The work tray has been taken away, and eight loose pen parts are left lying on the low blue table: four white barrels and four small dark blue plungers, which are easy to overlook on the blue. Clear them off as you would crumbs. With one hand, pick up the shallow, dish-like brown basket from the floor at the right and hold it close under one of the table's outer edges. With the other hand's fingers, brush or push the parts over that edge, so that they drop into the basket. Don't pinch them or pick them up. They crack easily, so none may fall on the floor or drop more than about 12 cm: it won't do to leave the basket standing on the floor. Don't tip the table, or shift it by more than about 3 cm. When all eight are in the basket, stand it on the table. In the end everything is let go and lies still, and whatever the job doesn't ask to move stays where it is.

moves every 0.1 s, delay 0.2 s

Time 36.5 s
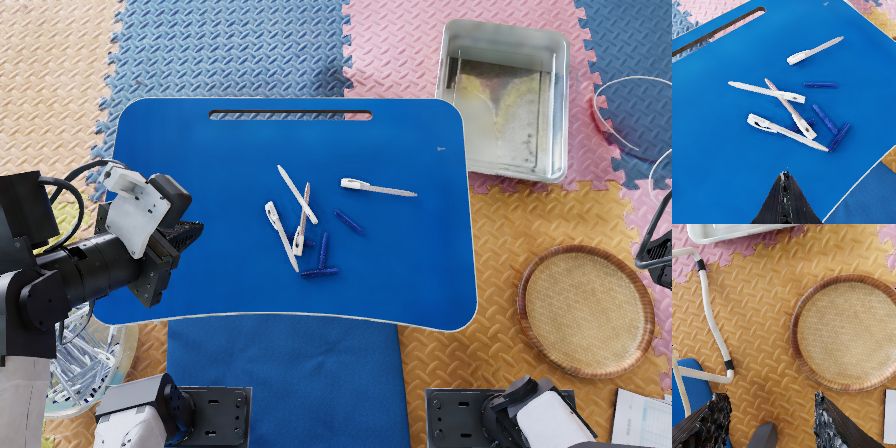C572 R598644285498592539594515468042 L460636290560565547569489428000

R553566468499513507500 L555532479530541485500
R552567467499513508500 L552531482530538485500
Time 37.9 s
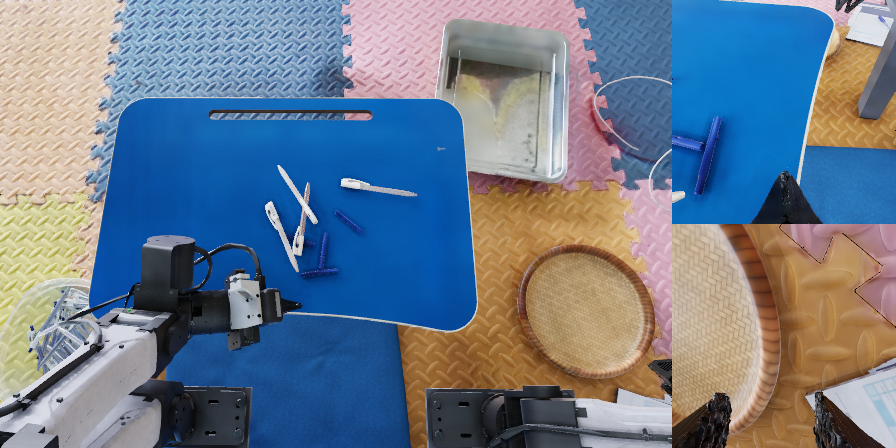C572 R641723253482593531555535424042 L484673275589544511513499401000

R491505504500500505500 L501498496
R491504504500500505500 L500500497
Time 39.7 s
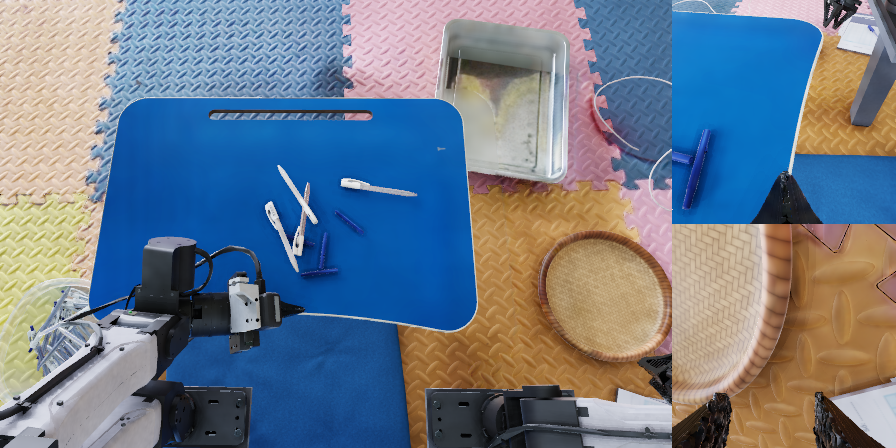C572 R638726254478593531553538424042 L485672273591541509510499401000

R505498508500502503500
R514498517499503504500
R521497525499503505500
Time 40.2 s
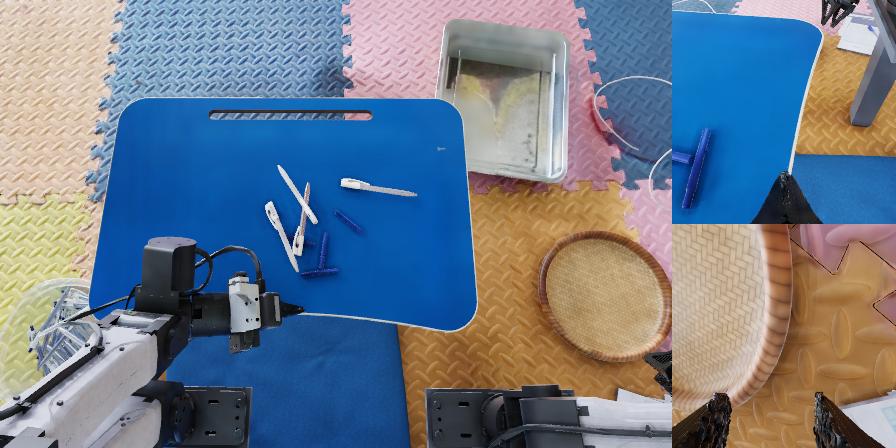C572 R642725257478592531552538424042 L485672273591541509510499401000

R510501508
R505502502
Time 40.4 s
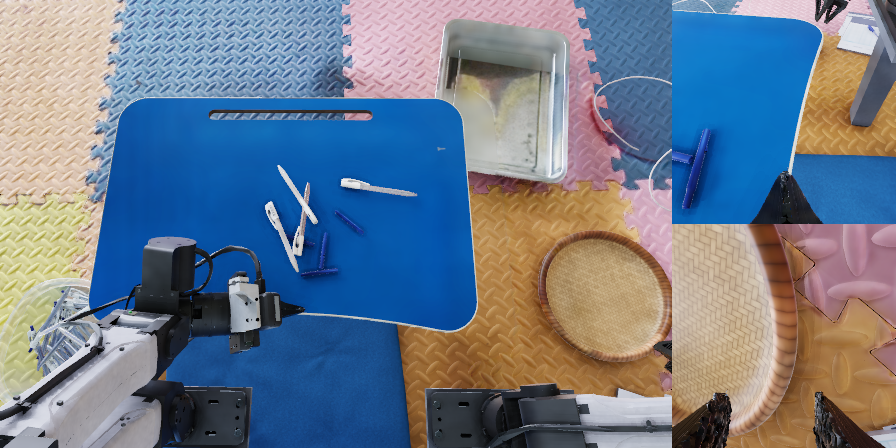C572 R647725262478593531554538425042 L485672273591541509510499401000

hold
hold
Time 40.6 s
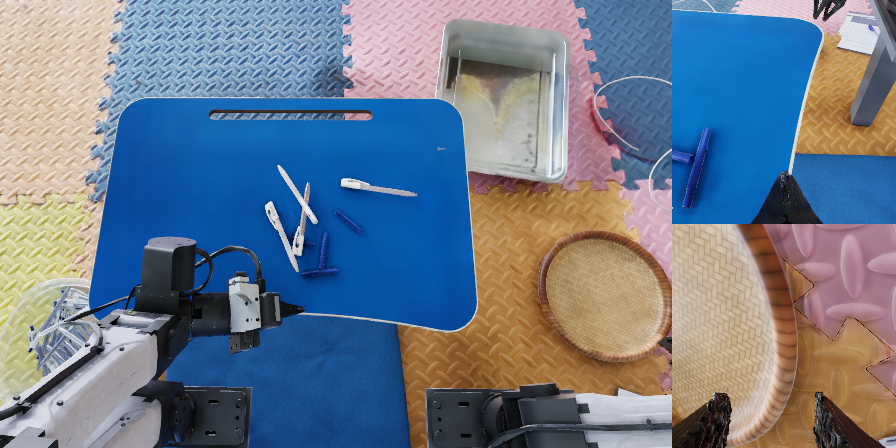C572 R649725263479593531554537425042 L485672273591542509510499401000

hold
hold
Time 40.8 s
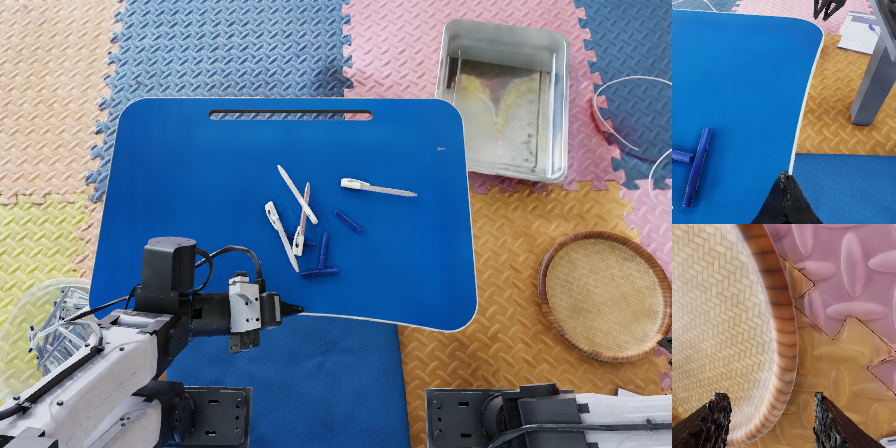C572 R649725263479593531554538424042 L485672273590542509510499401000

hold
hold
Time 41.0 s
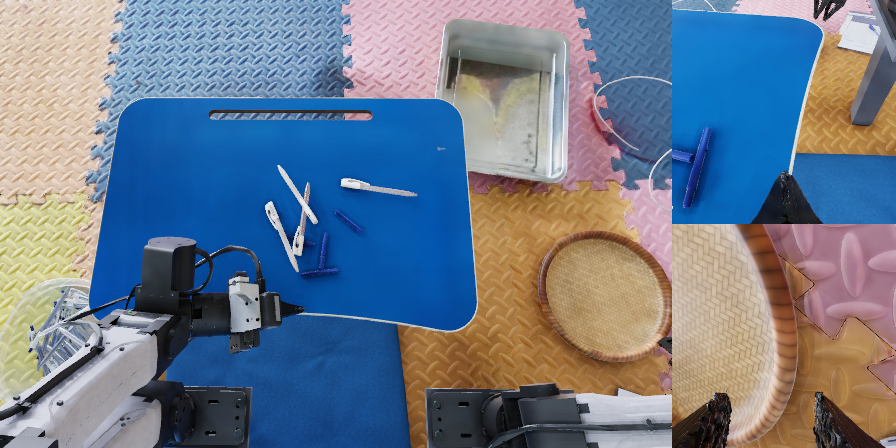C572 R649725263479593531553538424042 L485672273590542509510499401000

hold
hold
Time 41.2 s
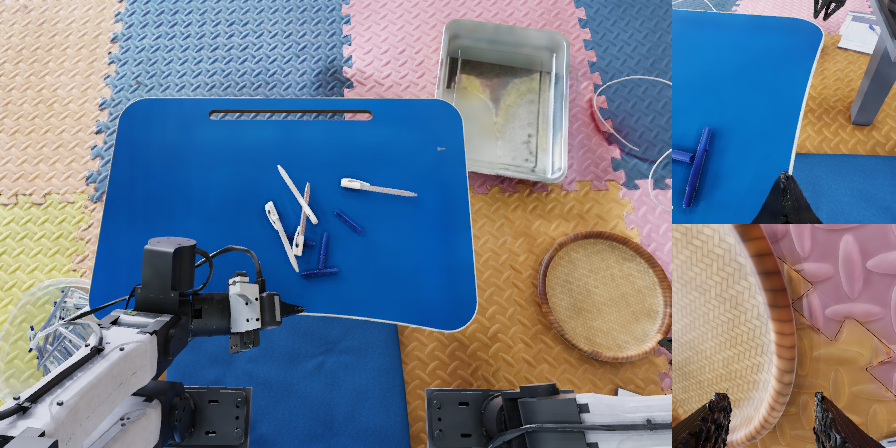C572 R649725263479593531553538424042 L485672273590542509510499401000

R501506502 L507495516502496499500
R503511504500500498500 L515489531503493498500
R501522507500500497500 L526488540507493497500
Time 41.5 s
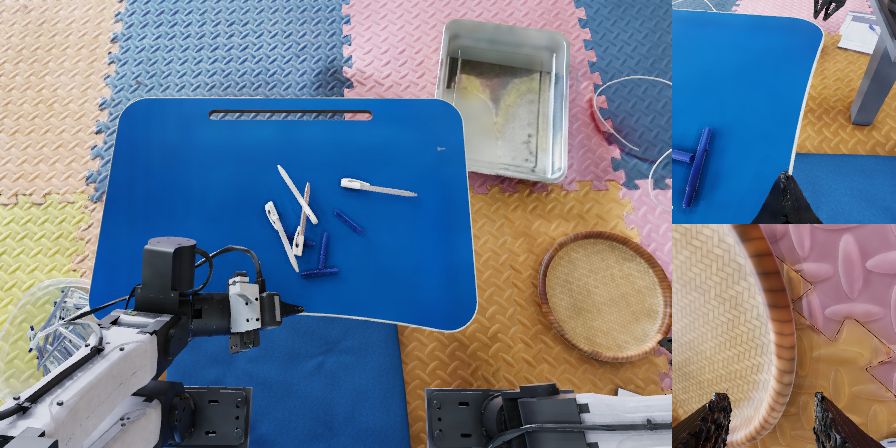C572 R649725263479593531553538424042 L485672273590542509511498401000

R500530510501501495500 L533488544509494496500
R499532511501500495500 L526498535511498496500
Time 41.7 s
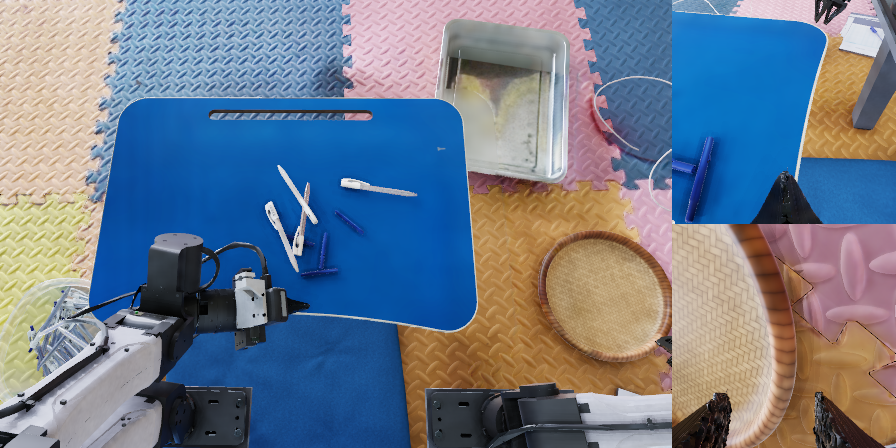C572 R648727263478592531552538424042 L488672275590542509511498401000

R496529509501500497500 L517505527513500496500
R494522507 L508511522512500498500
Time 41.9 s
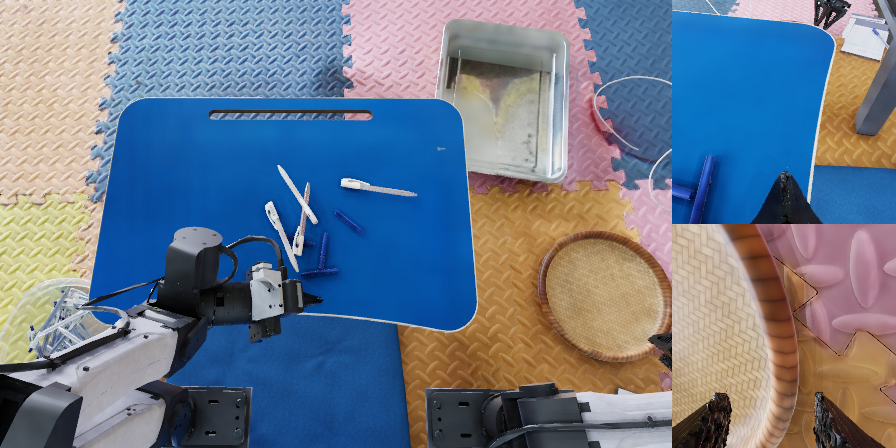C572 R647731265478593531553538424042 L493674277590542508510495401000

R494517505501500499500 L504518516509500501500
R497511503501500498490 L502521514504501505500
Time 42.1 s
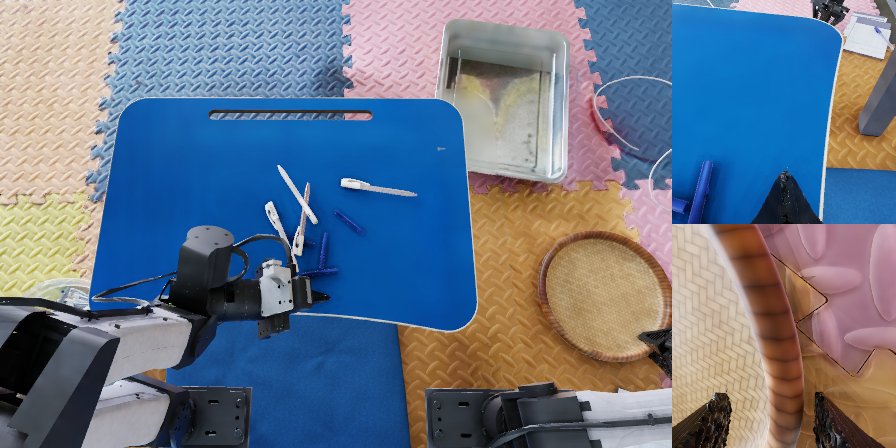C572 R646736266477592530553538424042 L494677279590542507510495401000

R500508502501500498490 L500524514499502509500
R501506502501500497481 L502522526498501510500
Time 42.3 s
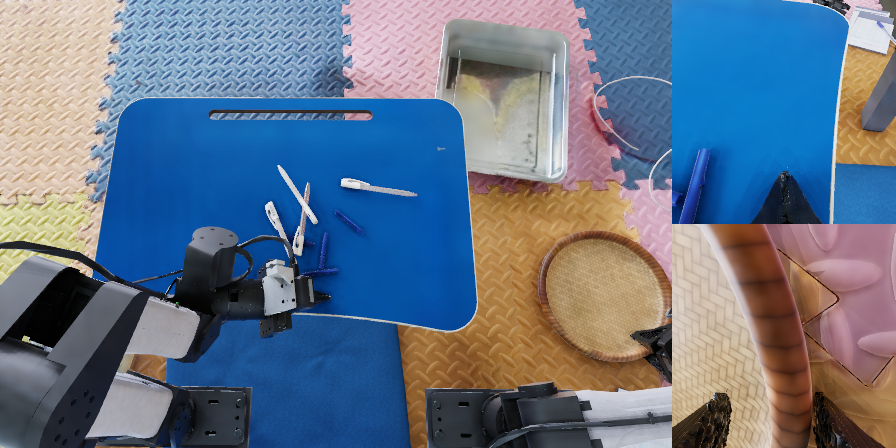C572 R644738267476592530552538424040 L495680279590542507510495401000

R502505502501500497486 L503521534497499510500
R502504502501500497485 L504521540496496509500
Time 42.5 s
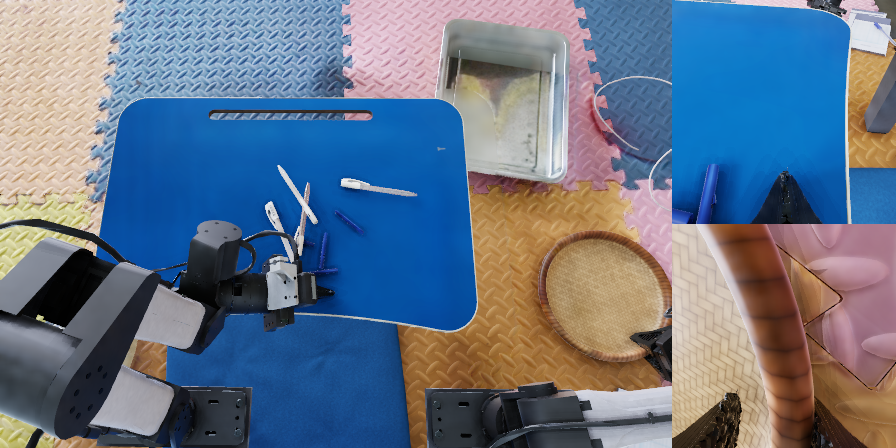C572 R644738267476592530552539424030 L496680282591541505507498400000

R502504501501500497491 L503521544496494509500
R500504501501500498493 L503520547497492509500
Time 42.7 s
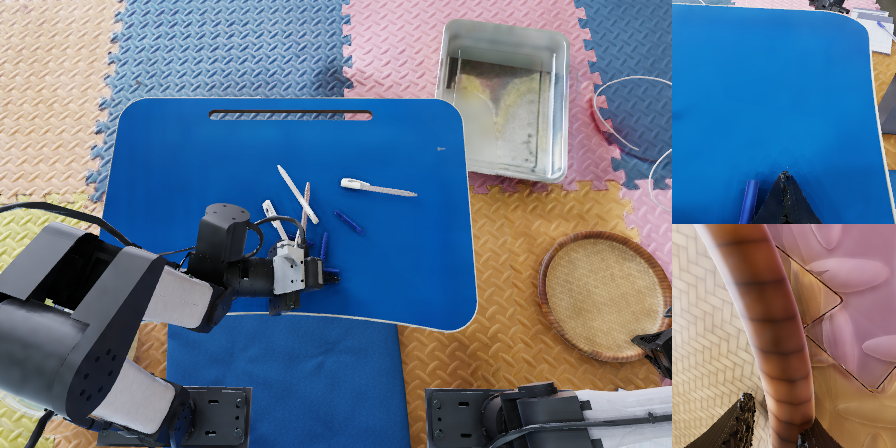C572 R644739267477592531552538424018 L498680287591542504505498400000

R499503501 L502520549496490508500
R499502500 L501520548496488508500
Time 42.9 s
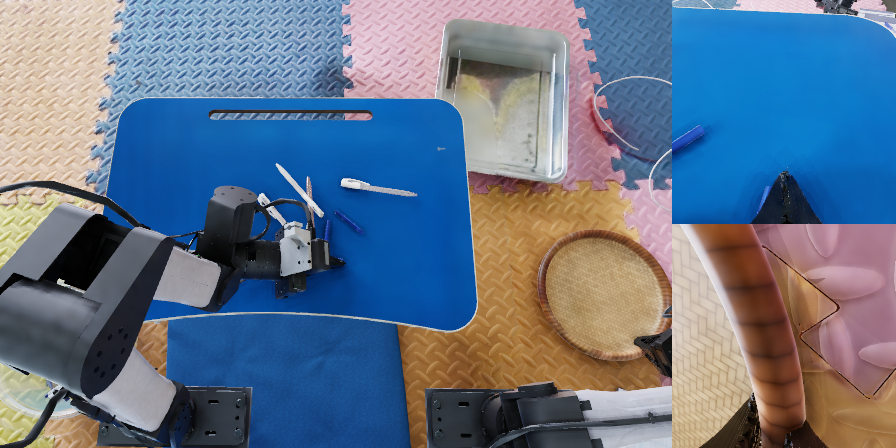C572 R645739267478593531553538424011 L500680294591542504505499400000

R499502500 L500520548495486507500
R498496500500500500489 L498516536492489506500
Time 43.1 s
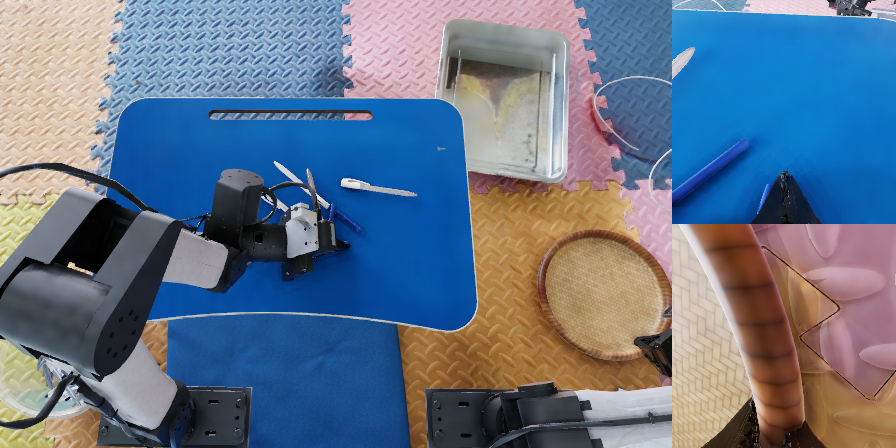C572 R645739267478593531553538424011 L502680301591542506507499400000

R496489500500500501489 L496513525490493505500
R493471499499499503490 L495490514489495504500
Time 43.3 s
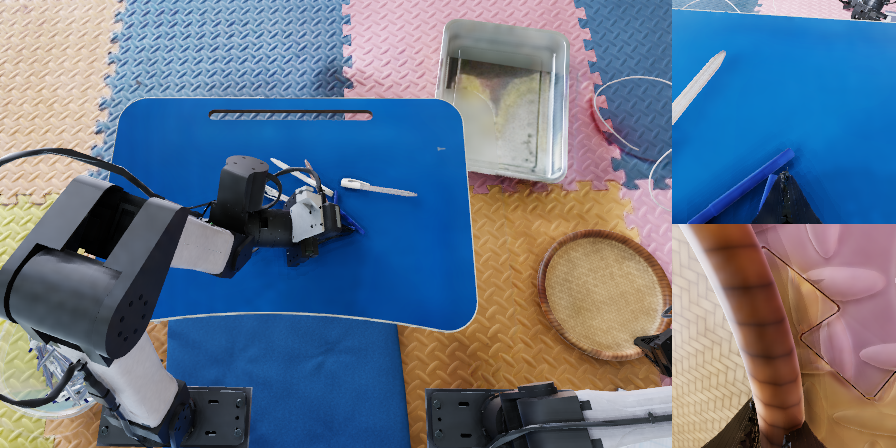C572 R645739267478593531553538424011 L503680306590542509510498401000

R490452498499498505490 L495469507490497502500
R492430503499496504490 L487452519497490501500
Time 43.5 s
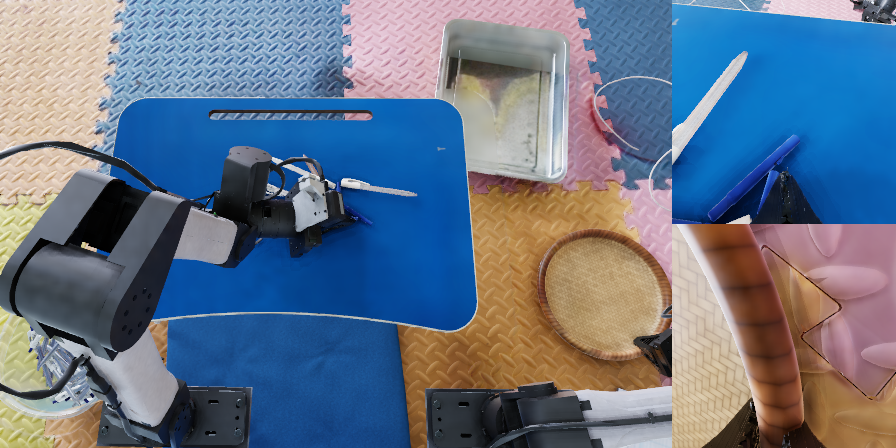C572 R644739267478592531553538424011 L504680309589544509512495401000

R498411508499494502490 L480441535506484499500
R496407522500489499490 L458453554511470498500
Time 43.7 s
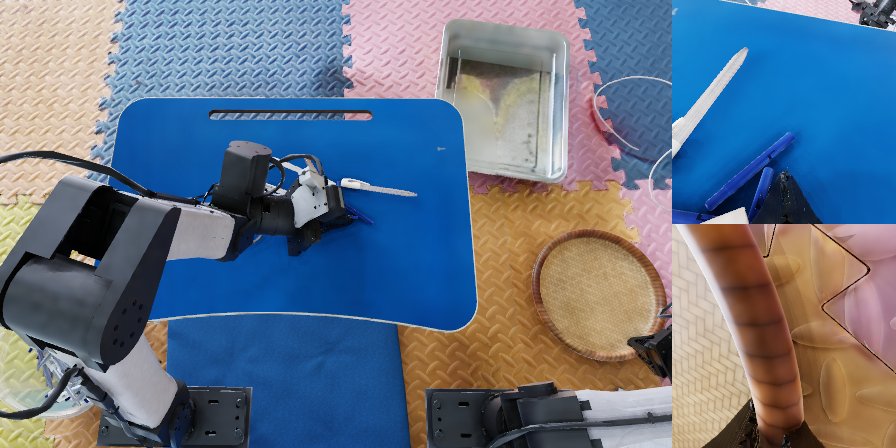C572 R640737267474592531551540424011 L503677309589546508514489402000

R486412532500486499490 L439468565512460499500
R466426541499482501490 L423484564510453500500
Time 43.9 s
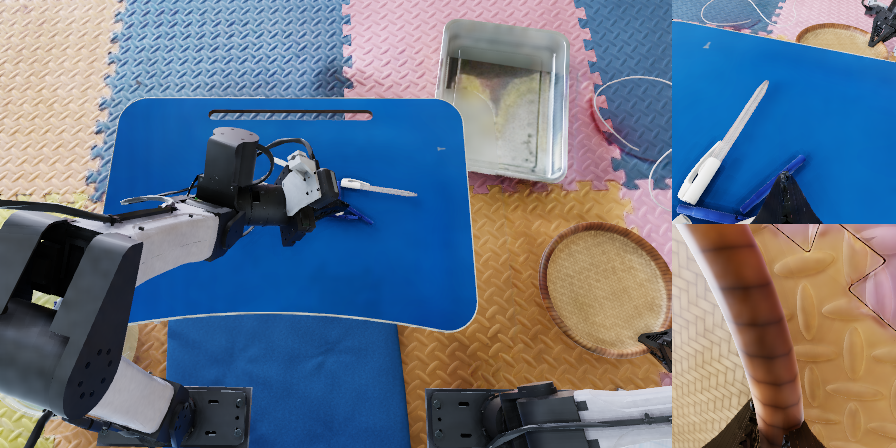C572 R641725269475592530553539425011 L500667313588544516522493403000

R454437546499480503490 L416490561508451500500
R450443547498479503490 L414488558509450501500
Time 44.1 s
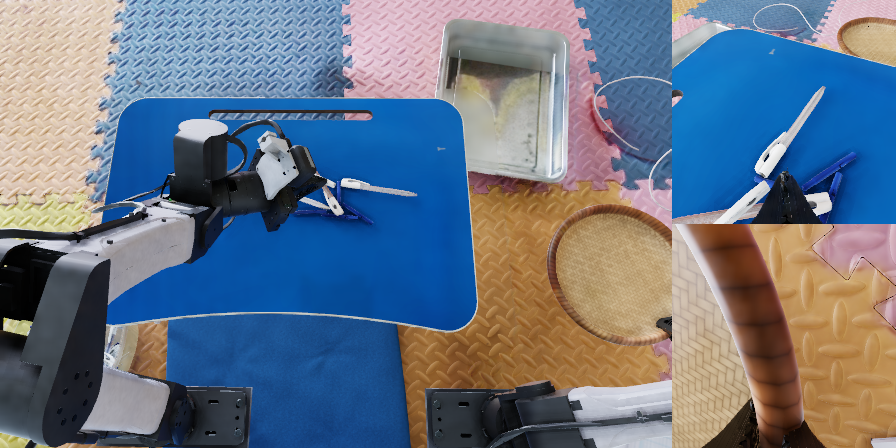C572 R641714276476592529560538430011 L490665321583544535541495409000

R452444547498480502490 L413484558510450501500
R459454542500484499490 L428485551514460501500
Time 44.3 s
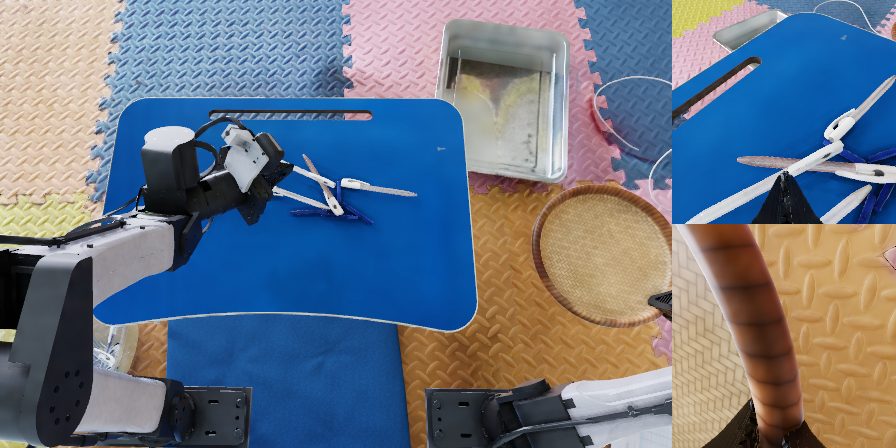C572 R633708285472592526568538437011 L477667328571546553562495422000

R465464538501488497490 L441488544516469502500
R472475522500493499490 L465509527510483502500
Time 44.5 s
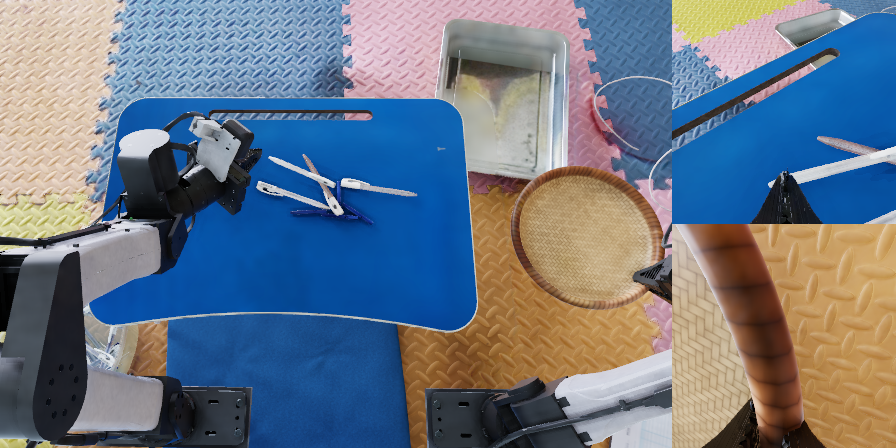C572 R626703294469592522575538446011 L465667334556546569578497438000

R479481512500496500490 L481528511502492501500
R491481505 L490520506502496501500
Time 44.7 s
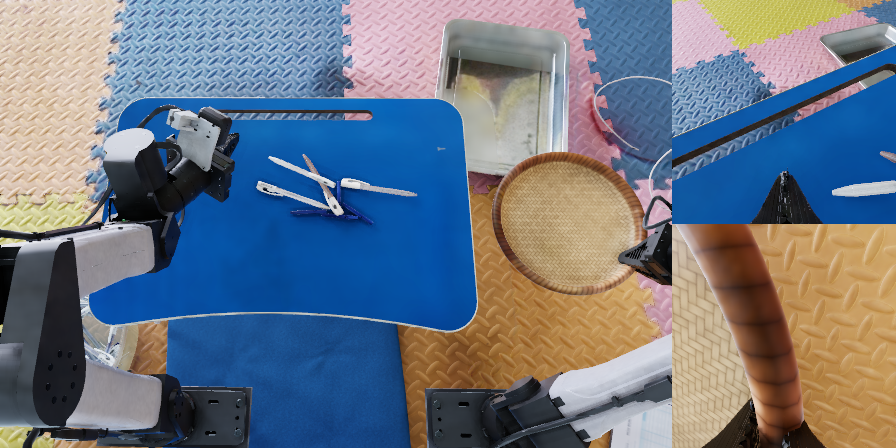C572 R619700301467592519579538453011 L458667339546544577586500449000

R499479502 L492505507504497501500
R505477503503501497490 L492491511508497501500
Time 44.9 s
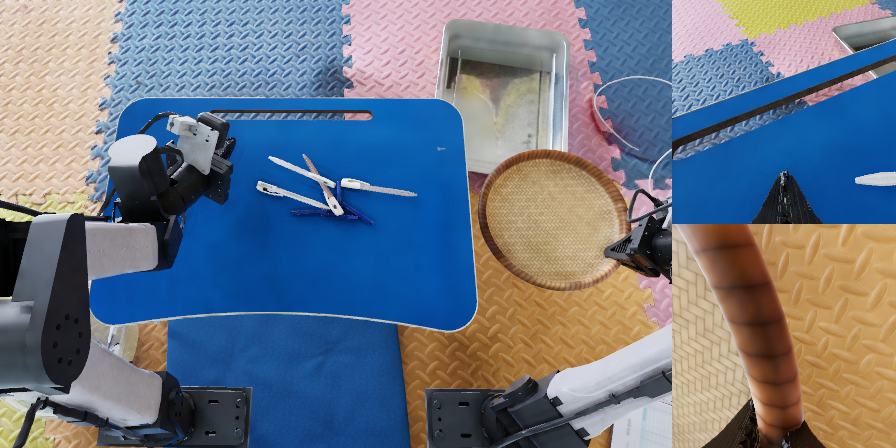C572 R614701302465592517580539454011 L456673339544546577587498451000

R506477503503500496490 L492490512508497501500
R507477504503500496490 L492491511507497501500
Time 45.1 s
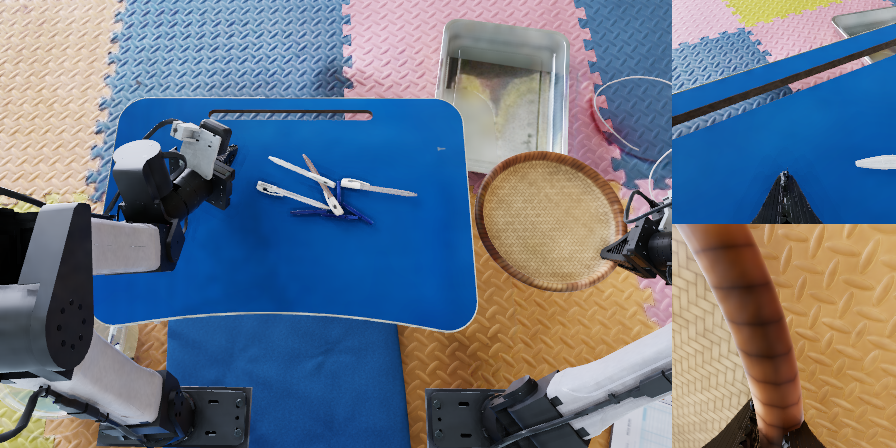C572 R614701302464592516580539454011 L456675338544547576587497451000

R507477504503500496490 L492492510506497501500
R506479503503500497490 L492494509505497501500
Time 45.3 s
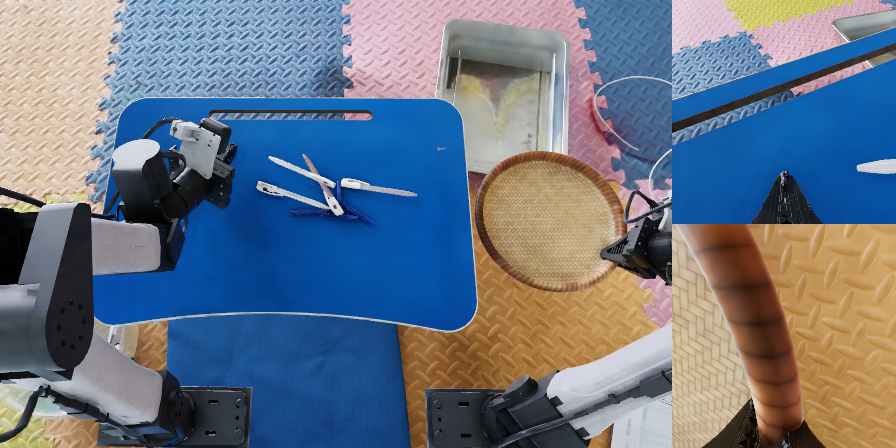C572 R614701302464592516580539454011 L456674339544546577587498451000

R503485501 L494495508504498501500
R500492499 L497496506503499501500
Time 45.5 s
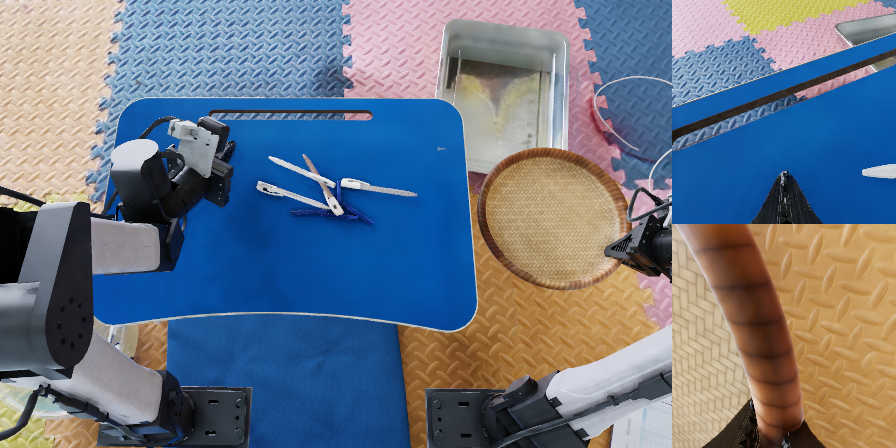C572 R615698303467593518581538455011 L455674340543545578588499452000

R498498498 L499496504
R498499499 L500496503
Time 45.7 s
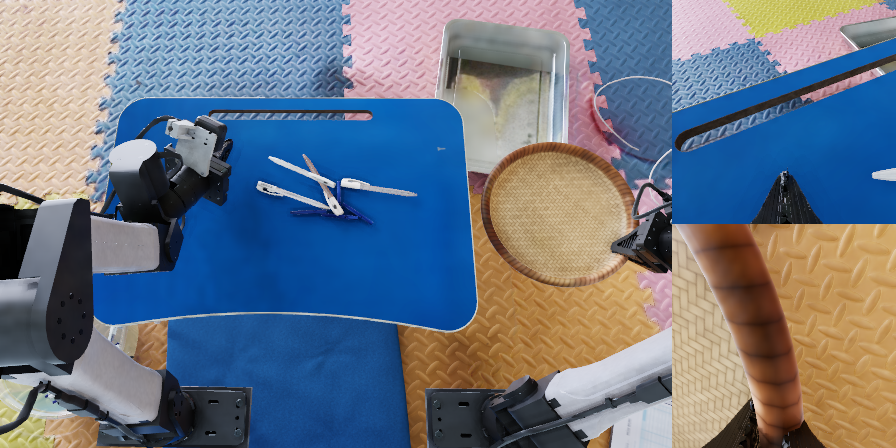C572 R616696303468593520581537455011 L454674340542544579588500453000

L500497503
L500498502
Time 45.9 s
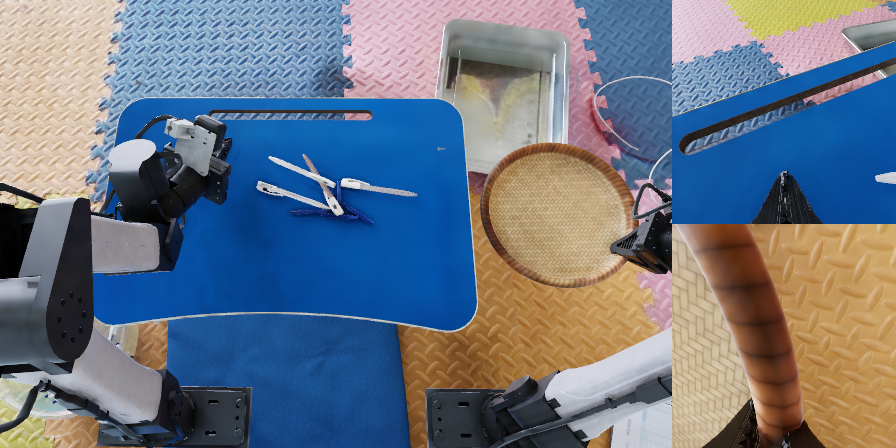C572 R615696303468593519581538455011 L454673341541544580589501454000

R502500501 L500498502
R502500502 L500498502
